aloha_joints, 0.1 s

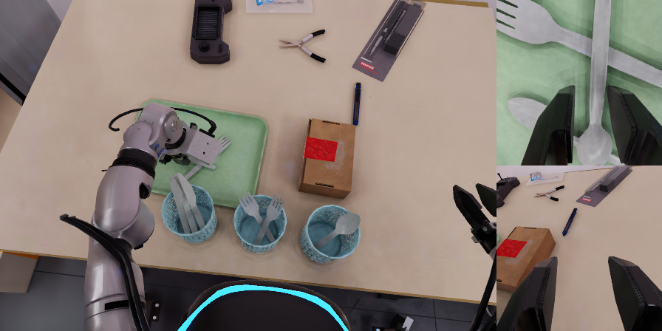R joints -2 -58 -48 -10 59 59 31, 297 -310 182, 90 30 -33, 24 -95 -20, 40. L joints -81 37 -63 69 7 -18 -70, 372 179 16, 8 -12 -99, -96 24 -11, 26. Camera 96 15 669, 38 5 -92, 12 -99 0
[-1.420, 0.639, -1.107, 1.212, 0.117, -0.313, -1.230, 0.31, -0.041, -1.020, -0.830, -0.174, 1.032, 1.028, 0.547, 0.49]

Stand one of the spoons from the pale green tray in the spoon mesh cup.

[-1.410, 0.626, -1.118, 1.231, 0.127, -0.312, -1.223, 0.27, -0.041, -1.020, -0.830, -0.174, 1.032, 1.028, 0.547, 0.49]
